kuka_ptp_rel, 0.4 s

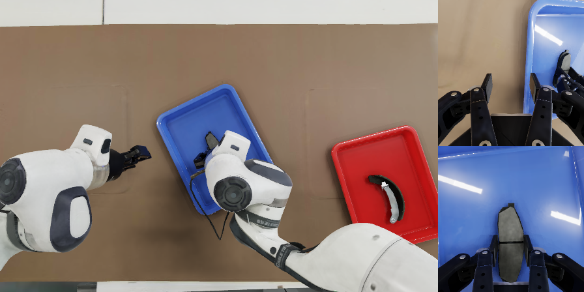R joints 12 26 27 -115 -43 153 54, 525 15 20, 34 12 -93, 32 -95 0, 37. L joints -15 -9 -8 -140 -27 145 -24, 489 215 115, 15 -31 -94, 40 -85 34, 53. Camera 441 -4 865, 11 1 -99, -1 -100 -1

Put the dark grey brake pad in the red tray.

R: PTP_REL {A1 -4.59, A2 -6.42, A3 3.92, A4 -3.07, A5 6.76, A6 -1.99, A7 -6.32}
R: GRIP(0.4)
L: PTP_REL {A1 -0.29, A2 0.14, A3 -0.55, A4 -0.06, A5 0.10, A6 0.43, A7 -0.88}
L: GRIP(52.4)
